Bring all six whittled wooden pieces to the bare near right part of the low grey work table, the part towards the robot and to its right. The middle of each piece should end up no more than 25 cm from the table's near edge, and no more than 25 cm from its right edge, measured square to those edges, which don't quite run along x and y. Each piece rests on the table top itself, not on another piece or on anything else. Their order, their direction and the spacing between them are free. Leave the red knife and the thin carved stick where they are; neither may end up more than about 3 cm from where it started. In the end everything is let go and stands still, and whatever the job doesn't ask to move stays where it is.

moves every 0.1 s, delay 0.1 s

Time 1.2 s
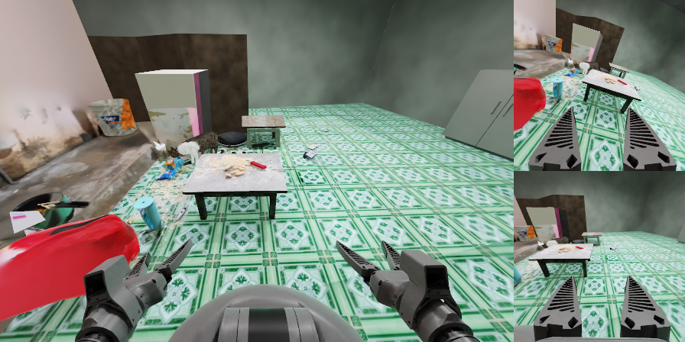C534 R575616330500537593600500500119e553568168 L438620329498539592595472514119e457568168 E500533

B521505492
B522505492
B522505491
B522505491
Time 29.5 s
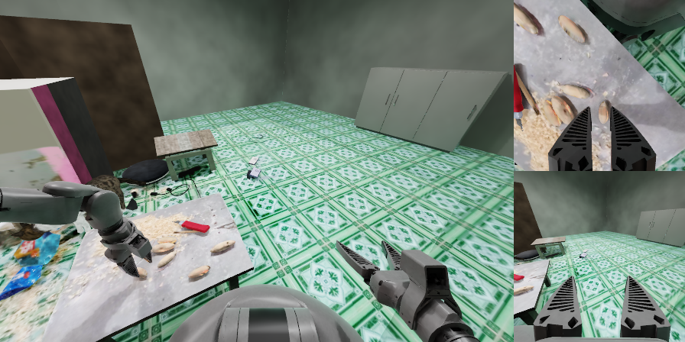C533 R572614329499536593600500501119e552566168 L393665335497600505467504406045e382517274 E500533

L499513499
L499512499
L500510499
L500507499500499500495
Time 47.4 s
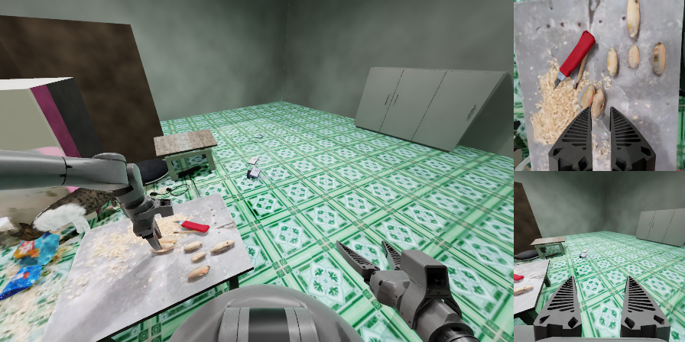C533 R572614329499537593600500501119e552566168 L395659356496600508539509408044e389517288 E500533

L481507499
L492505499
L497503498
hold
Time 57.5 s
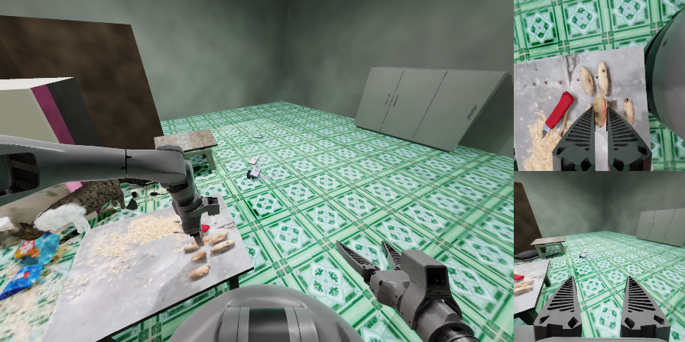C533 R572614329499537593600500501119e552566168 L446655356500600508535507407027e401525302 E500533

L553517473496491499500
L537527478497495500500
L522532487
L511526492e514507508
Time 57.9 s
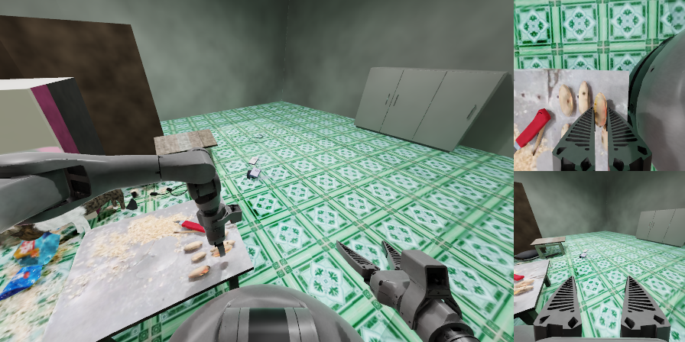C533 R572614329499537593600500501119e552566168 L464664349500600505544504410027e409535308 E500533

L506520496e510497507
L503506507
L503502505
L501501502501499500516
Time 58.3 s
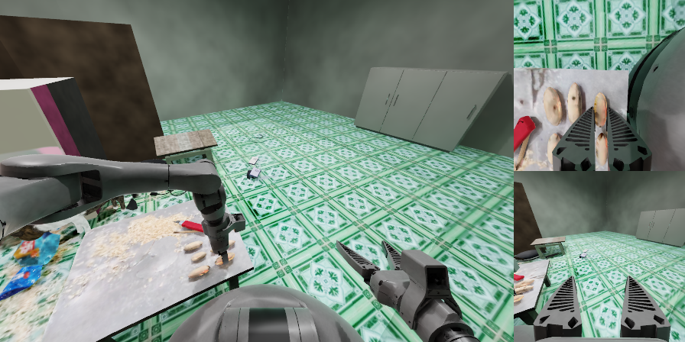C533 R572614329499537593600500501119e552566168 L466669347501600504544503410027e412536310 E500533

L501501501500499500516e506486505
L501501499500500500511e506485505
L503494511
L502496506
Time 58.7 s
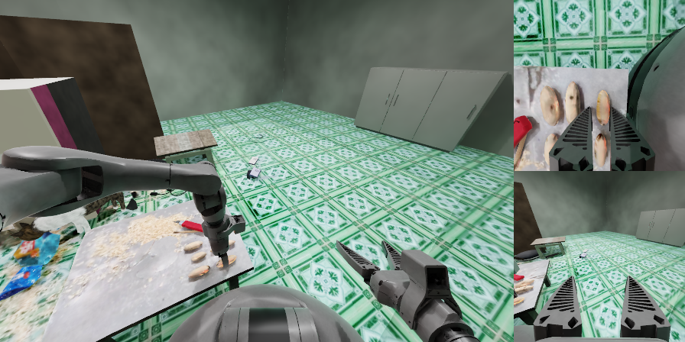C533 R572614329499537593600500501119e552566168 L465670347500600504545504411041e414534311 E500533

hold
hold
hold
hold
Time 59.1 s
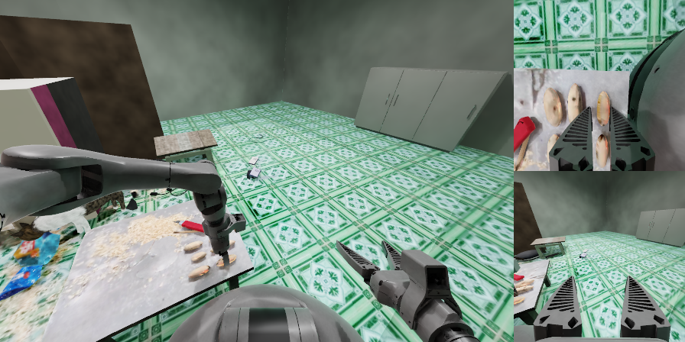C533 R572614329499537593600500501119e552566168 L466670347500600505545504411042e414533311 E500533

hold
hold
L501492500
L501485500
L496468501500500500540
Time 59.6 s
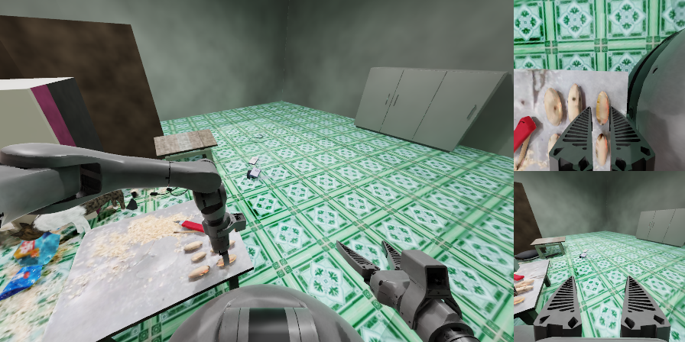C533 R572614329499537593600500501119e552566168 L466667347501600504544503410042e413530310 E500533

L492455502500500500540e492463495
L469457504503499501540e478460484
L450462510506499501540
L438473508506499501532
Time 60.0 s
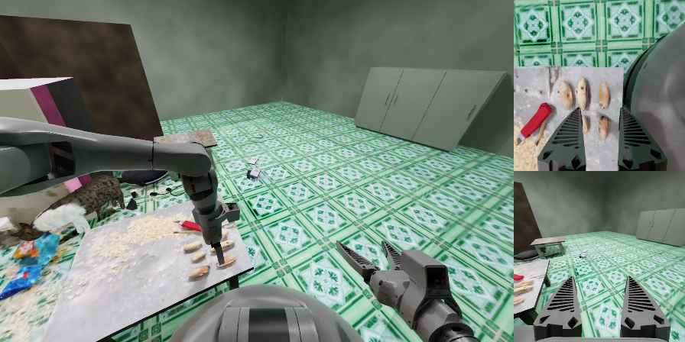C533 R572614329499537593600500501119e552566168 L458654346500600505544505410096e407520306 E500533

L434481506506499501515
L444486504505499501500
L454488504504499500500
L469491505503499500500
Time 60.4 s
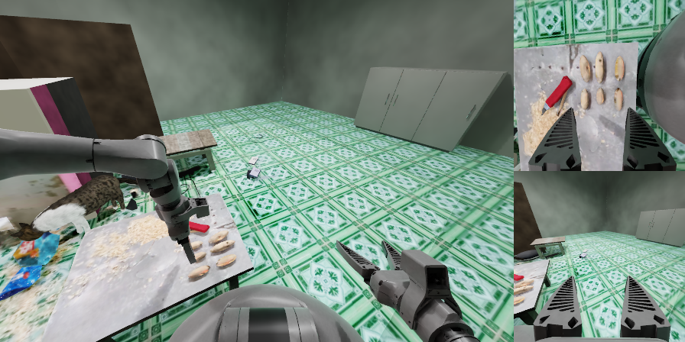C533 R572614329499537593600500501119e552566168 L434648347497599511544511411119e393514292 E500533

L480492504
L490496504e497492494
L497498503e500493498
L500496507
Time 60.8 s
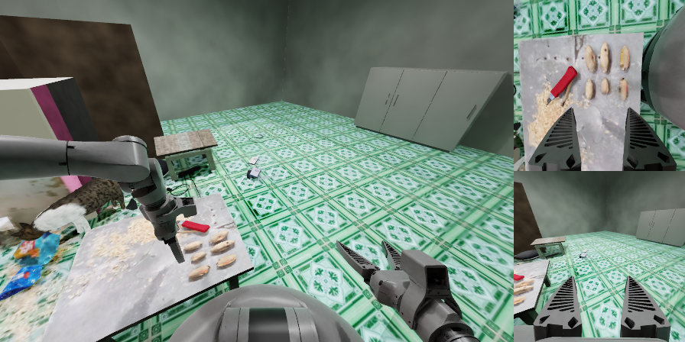C533 R572614329499537593600500501119e552566168 L427646347497599513544513411119e389512286 E500533

L500498503
hold
hold
hold
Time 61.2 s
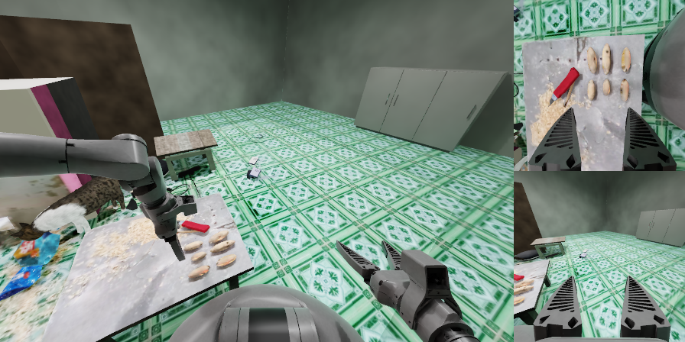C533 R572614329499537593600500501119e552566168 L427645348497599513544513411119e389512286 E500533

hold
hold
hold
hold
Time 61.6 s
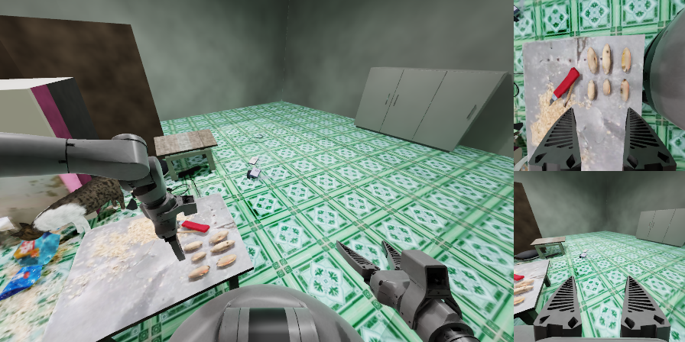C533 R572614329499537593600500501119e552566168 L427645348497599513544513411119e389512286 E500533

hold
hold
hold
hold
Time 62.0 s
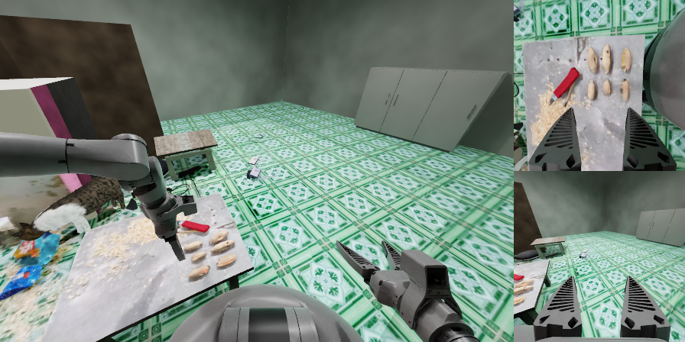C533 R572614329499537593600500501119e552566168 L427645348497599513544513411119e389512286 E500533

hold
hold
